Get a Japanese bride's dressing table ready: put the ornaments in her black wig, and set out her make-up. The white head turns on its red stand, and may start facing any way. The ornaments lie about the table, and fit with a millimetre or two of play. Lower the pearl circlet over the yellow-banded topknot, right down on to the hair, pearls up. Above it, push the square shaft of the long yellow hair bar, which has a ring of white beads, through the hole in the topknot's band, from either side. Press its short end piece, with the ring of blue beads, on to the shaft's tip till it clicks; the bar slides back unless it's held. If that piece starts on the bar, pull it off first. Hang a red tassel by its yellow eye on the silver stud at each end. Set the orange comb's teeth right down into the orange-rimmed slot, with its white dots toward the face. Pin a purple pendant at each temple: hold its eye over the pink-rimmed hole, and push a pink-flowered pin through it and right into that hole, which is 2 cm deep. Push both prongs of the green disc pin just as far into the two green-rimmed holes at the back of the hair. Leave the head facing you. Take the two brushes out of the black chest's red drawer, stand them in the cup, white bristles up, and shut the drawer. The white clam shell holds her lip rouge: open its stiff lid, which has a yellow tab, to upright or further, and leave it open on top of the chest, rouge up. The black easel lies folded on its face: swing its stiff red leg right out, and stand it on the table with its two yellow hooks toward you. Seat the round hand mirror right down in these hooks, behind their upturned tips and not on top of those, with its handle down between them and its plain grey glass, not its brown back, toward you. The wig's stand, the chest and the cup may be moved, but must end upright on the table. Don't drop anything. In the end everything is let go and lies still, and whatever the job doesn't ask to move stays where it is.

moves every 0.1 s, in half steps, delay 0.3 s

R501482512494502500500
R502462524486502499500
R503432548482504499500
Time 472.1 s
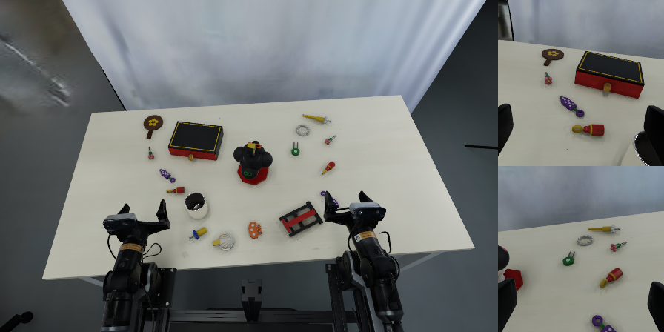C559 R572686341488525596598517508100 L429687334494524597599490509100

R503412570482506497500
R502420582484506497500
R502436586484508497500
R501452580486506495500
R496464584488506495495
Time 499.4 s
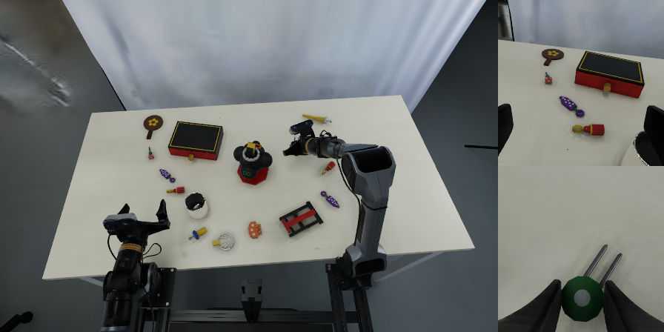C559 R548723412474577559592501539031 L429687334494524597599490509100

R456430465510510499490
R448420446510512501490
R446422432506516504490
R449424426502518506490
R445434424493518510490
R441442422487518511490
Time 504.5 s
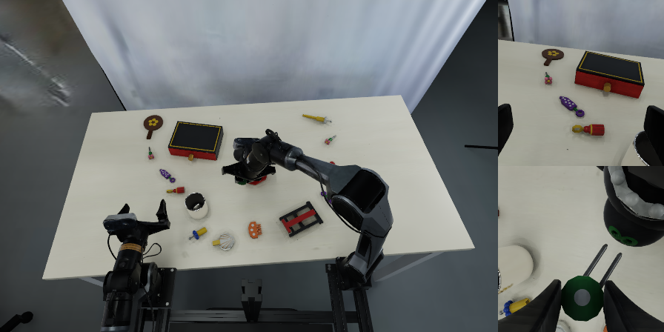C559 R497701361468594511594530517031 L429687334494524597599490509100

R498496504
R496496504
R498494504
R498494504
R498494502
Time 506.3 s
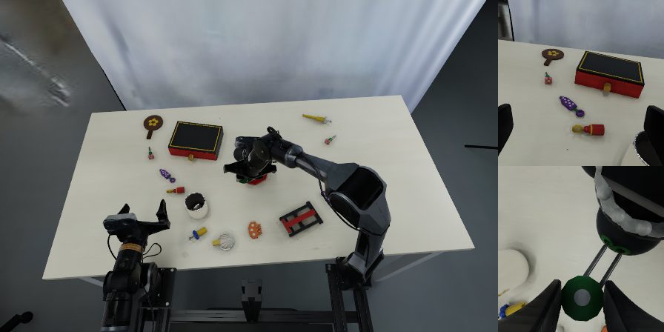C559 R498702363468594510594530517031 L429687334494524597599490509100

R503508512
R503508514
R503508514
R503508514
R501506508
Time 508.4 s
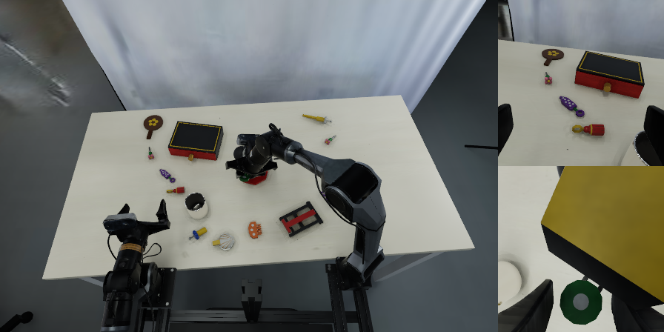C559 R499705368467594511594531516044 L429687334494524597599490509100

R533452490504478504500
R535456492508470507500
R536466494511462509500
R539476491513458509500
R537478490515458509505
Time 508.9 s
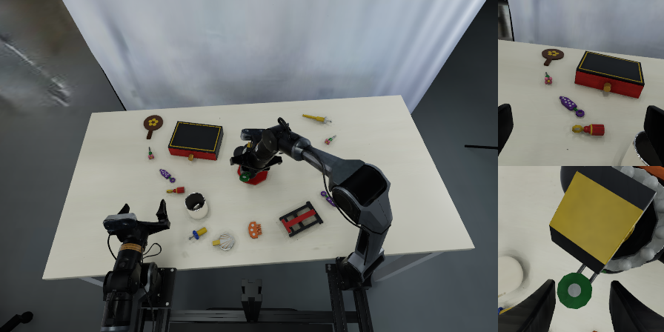C559 R503698370464593512592532523040 L429687334494524597599490509100

R535478492519458509505
R524476496521458509500
R516476499523458510500
R504476502525460510500
R496478504525462510500
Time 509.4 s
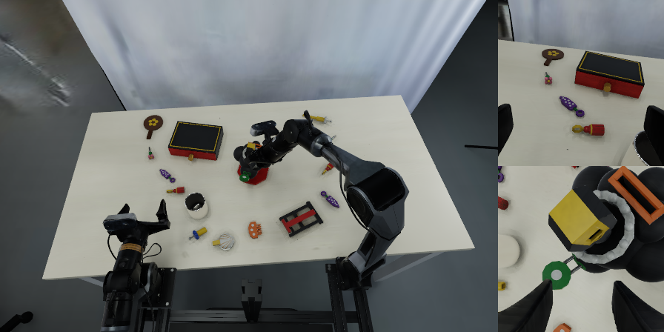C559 R510693372454588512579534551044 L429687334494524597599490509100

R492476505527462510500
R489476509529464510500
R491476511531464510505
R491474513534466508505
R493474516534468508500
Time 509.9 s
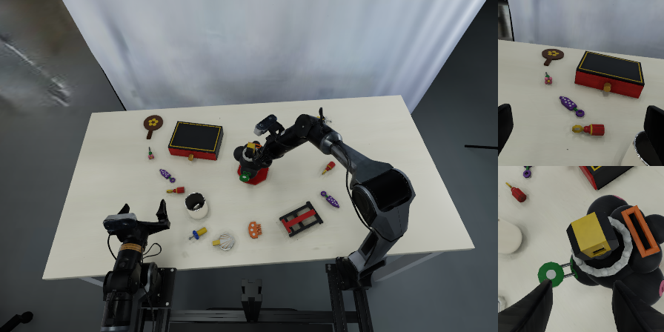C559 R511689375445582514559526576044 L429687334494524597599490509100

R493474516534468506500
R493476514530472506500
R493478512526476506500
R494484506516486505500
R494490500506492504500
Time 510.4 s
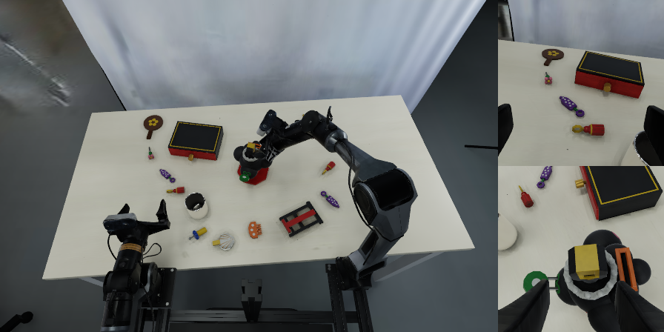C559 R511684380436574520536506593049 L429687334494524597599490509100

R494494496
R494496496
R494496494
R495496492
R495498492
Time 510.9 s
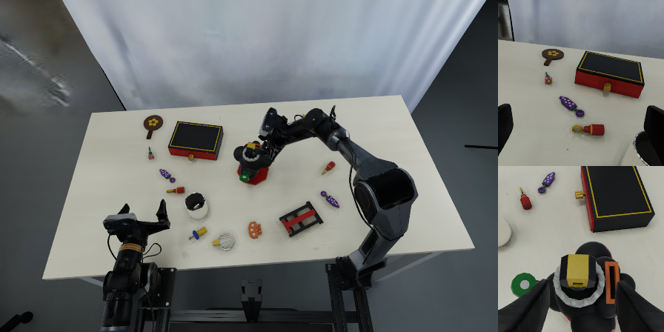C559 R510682382434572522530499595049 L429687334494524597599490509100

R497498492
R496498494
R498500494
R498500496
hold
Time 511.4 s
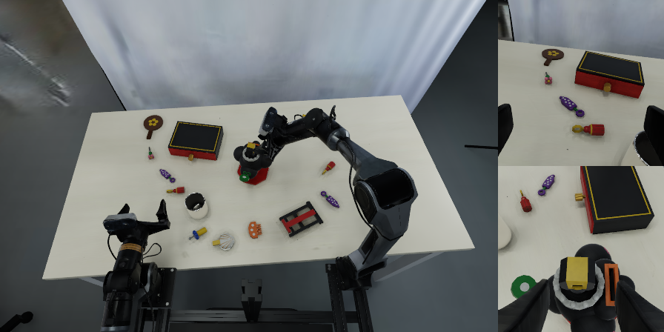C559 R510682382433571522531500595049 L429687334494524597599490509100

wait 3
R486514501
R472526504
R463538510
R463544514502504498500
R477532514
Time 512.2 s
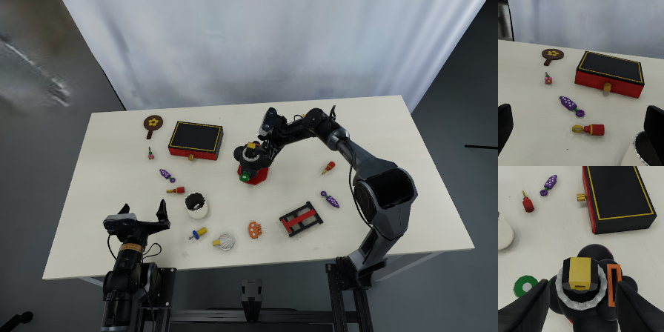C559 R509682382432571520530501595049 L429687334494524597599490509100

R489518511
R499510508
R502510504
R502510504
R502510504500502498474
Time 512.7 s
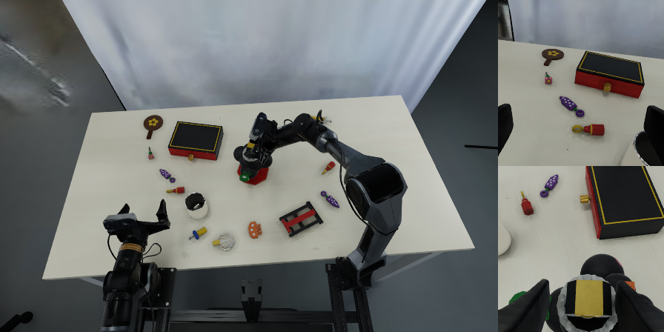C559 R503687382433571520530501595049 L429687334494524597599490509100

R502510502500500498474
R502508500500500500487
R502508498498498500492
R500506498500498498492
R500506498500498498492
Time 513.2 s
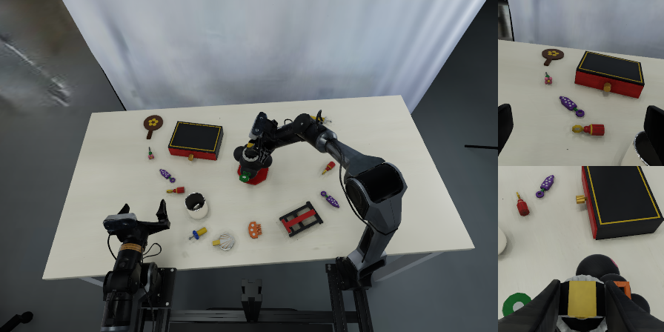C559 R503687383433571522531500595032 L429687334494524597599490509100

R500506498
R502506498
R500506500498510500490
R498506500498520500490
R498504504498534500490
R496504506498542500490
R496504506498546500490
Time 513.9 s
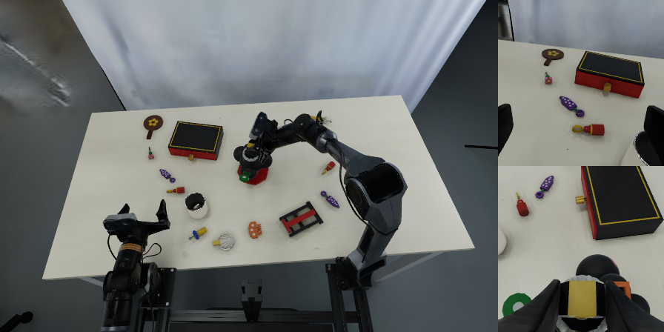C559 R503687383433570523533500594032 L429687334494524597599490509100

R496504506498546502490
R498504506498542502490
R498504506498538500490
R500504504498534500490
R500504504498530502490
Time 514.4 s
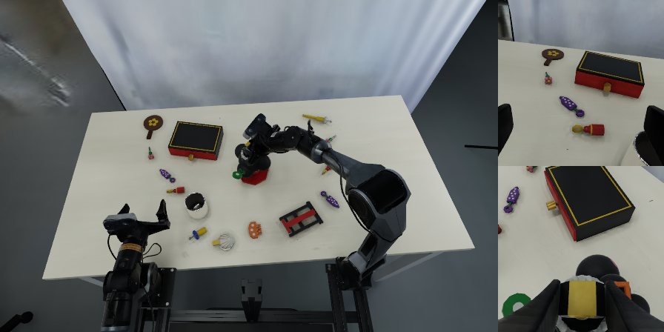C559 R502687385442570541558500581032 L429687334494524597599490509100

R500506502498526502490
R500506502498526500490
R502504502498526500490
R502506502498526500490
R502506504496528500490
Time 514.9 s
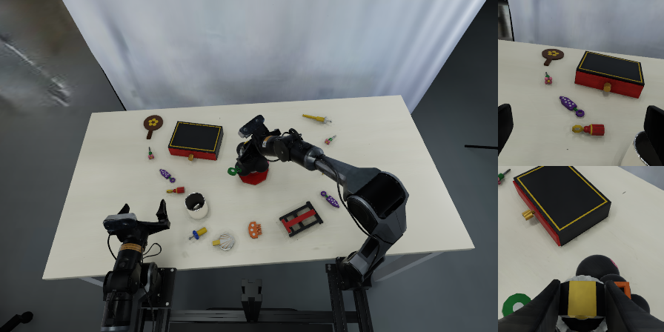C559 R501687386452570553574500567032 L429687334494524597599490509100

R502504506496530500490
R502504506496536500490
R502504506496540500490
R503504508496546500490
R503504508498550502490
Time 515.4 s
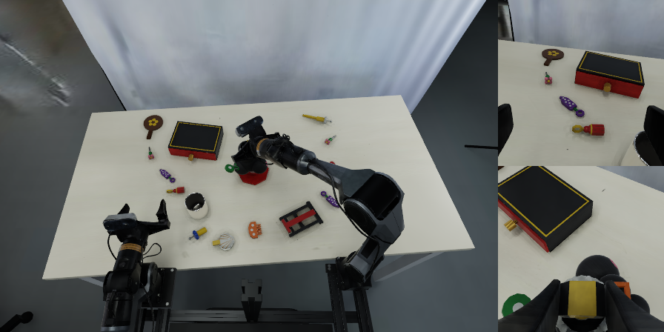C559 R501687387464570561586500551032 L429687334494524597599490509100

R505504508498554502490
R509504511498556502490
R511504513498556502490
R511504513498556502490
R511504511498556502490
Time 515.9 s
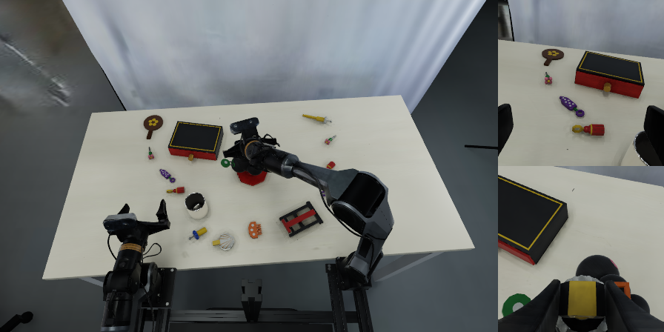C559 R500687388481570569596500527032 L429687334494524597599490509100

R511504509498556502490
R512504507498550502490
R512504507498542502490
R510504505498528502490
R510504503498516502490
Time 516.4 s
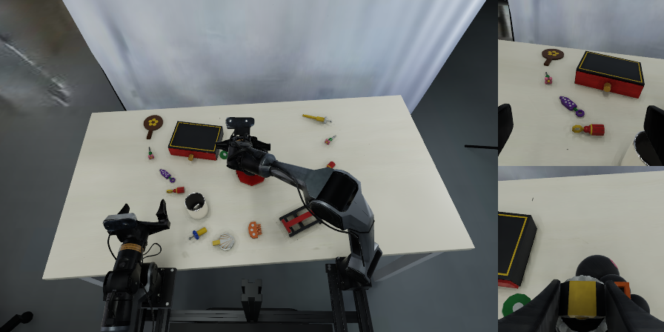C559 R500687390506570571600500492032 L429687334494524597599490509100

R508504501498510502490
R508504501498508502490
R508504501498508502490
R508504501498508502490
R508504501500506502490
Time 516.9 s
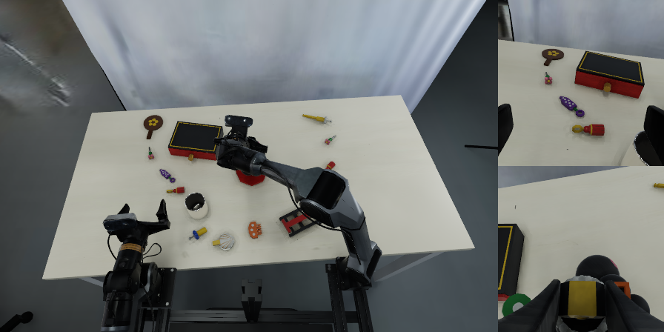C559 R500687390514570570598500480032 L429687334494524597599490509100

R506504500
R506504500
R506504500
R506504500500504500508 L511482509492506497500
R506504502 L523462518486512497500
R506504502500504500514 L534442530480516497492
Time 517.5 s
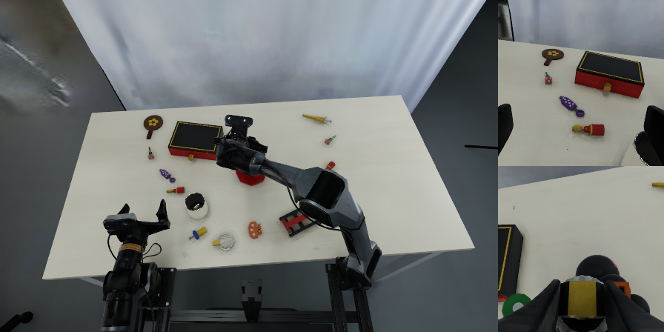C559 R500687390515570570598500479032 L429687334494524597599490509100

R506502502500504500507 L541434539478518497492
R504496502 L539444539478516495500
R496478500504496500504 L541452545478512495494
R496476496504496500506 L545458551476512496494
R497474492 L544462553478510499500
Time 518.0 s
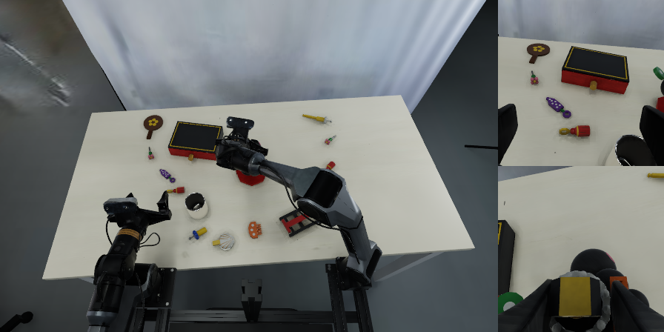C559 R501690390517572567597500475040 L435677339504536593599490500093

R493462485504496504500 L548466557480510501494
R492452477504494506500 L554474560482510503494
R492444473505494508500 L556478560482510503500
R500432476505496510500 L558482558484508503494
R509424481507498515500 L562488558486508505494
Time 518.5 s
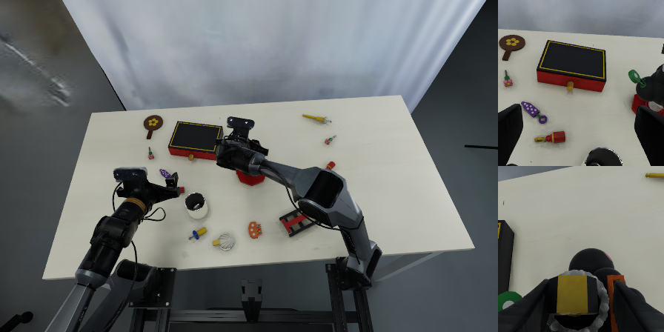C559 R502688389517572567597501475045 L444669350512550586599487493082

R515420485507500517500 L562492556486506505500
R531424492505504518500 L562498554488506505494
R544432499503508520500 L567502553490506505494
R554438502503508518500 L567506551489506507500
R564448502503510518500 L569506549492504505494
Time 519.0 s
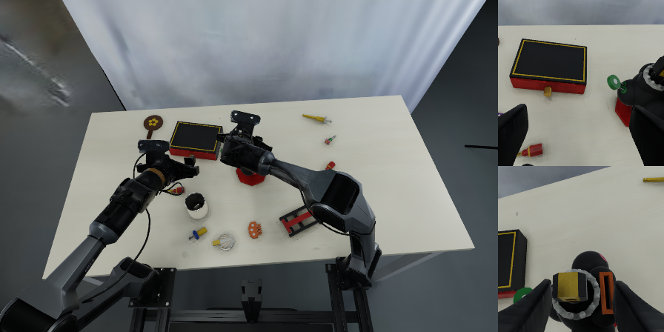C559 R503678385512572568596509473045 L456667361516559580599489489075

R572456503501512518500 L569512545491504507494
R572462503501512518500 L569514543492504505500
R572464501503512520500 L572518539493504508494
R570466499503512520500 L574522537493504508495
R566466496505510520500 L572522533495502508500
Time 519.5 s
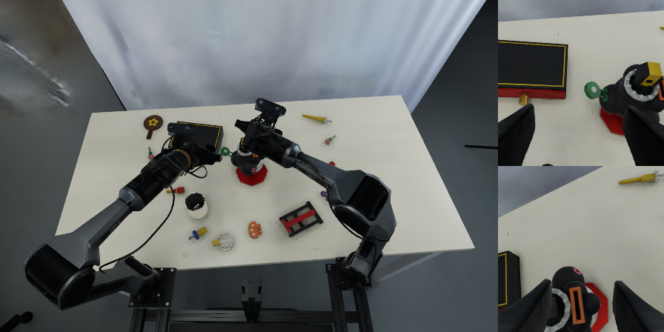C559 R518669385512575566590519462045 L470670372516565574599492485066

R554470496505508518500 L570524531496502506494
R540472497507506517500 L564524524498502506494
R530474498507504513500 L555522520498502506500
R522476499507502511500 L547518517
R510478503507498509500 L529510512
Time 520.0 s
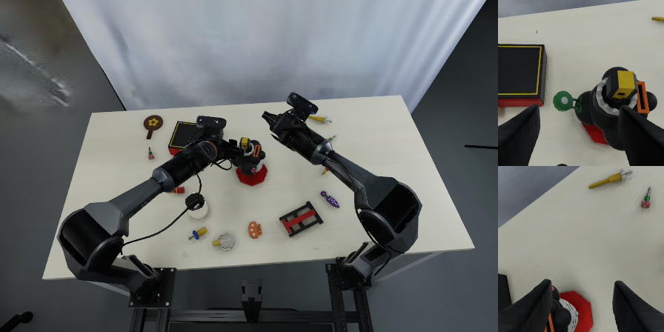C559 R534666384512577562582527450045 L485675379516569571598496482057

R500480504508496507500 L525508510500500504500
R492480505508494505500 L522508507
R490480505508494505500 L522508507
R492480505508494505500 L520506505
R492480505508494505500 L518506505500500502500
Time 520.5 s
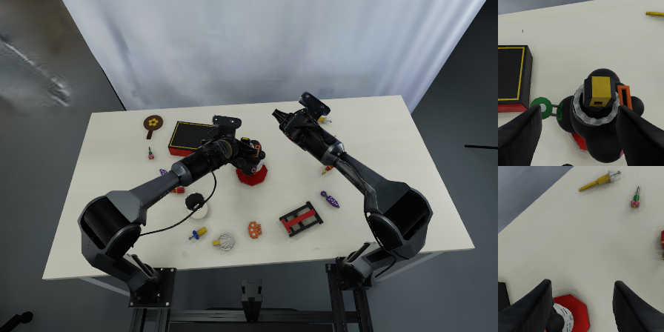C559 R540665383512578561578530446045 L493679382515570570598498480056

R492484505506494502500 L518506505
R496490504 L518506505
R496494502 L516504505500500502500
R498494502 L510500505
R498496502 L504498502
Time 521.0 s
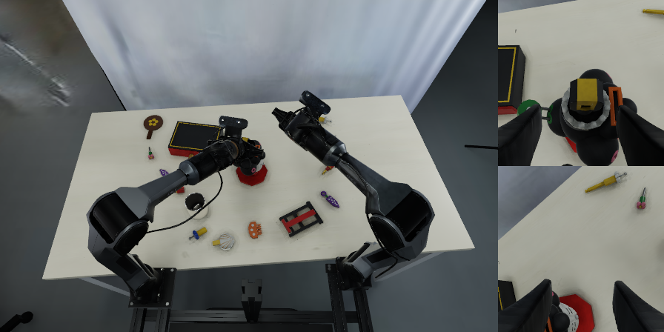C559 R539663383510577563579533448045 L497681382515570569598499480055

R498496500
R500496500
hold
hold
hold
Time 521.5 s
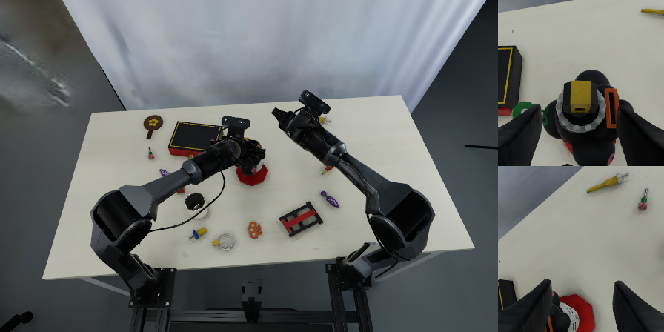C559 R539663384509577564579533449045 L498681383515570569598499480055

hold
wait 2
L503516516500500500493
L504528528498498500493
L504524526
L504520526
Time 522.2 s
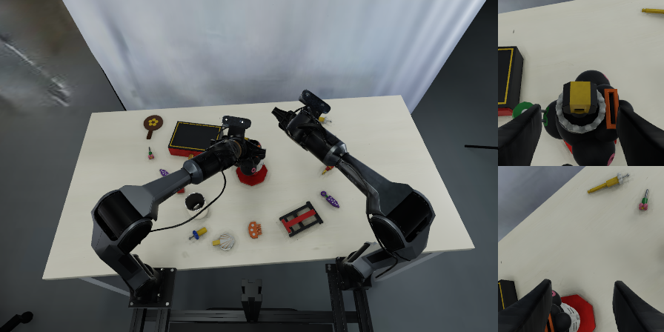C559 R538663384509576564579533449045 L498681383514571569598500480054

L506516526
L506516526
L506514522
L503506516
L503500510
